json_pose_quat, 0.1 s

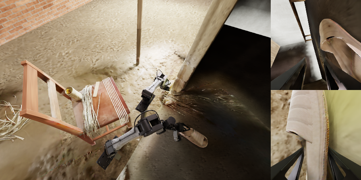R -50 -745 -396, -33 -46 -82, -94 21 26, 62. L -388 -217 -10, -88 -44 -19, 23 -4 -97, 46. Camera -194 230 966, 30 -45 -84, -83 -56 1
{"right": {"position": [-0.050, -0.745, -0.396], "rotation": [0.290, 0.624, -0.723, 0.068], "gripper": 0.062}, "left": {"position": [-0.388, -0.217, -0.010], "rotation": [0.293, -0.451, -0.626, 0.564], "gripper": 0.046}}

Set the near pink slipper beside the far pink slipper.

{"right": {"position": [-0.049, -0.744, -0.397], "rotation": [0.288, 0.624, -0.723, 0.069]}, "left": {"rotation": [0.293, -0.451, -0.627, 0.563]}}
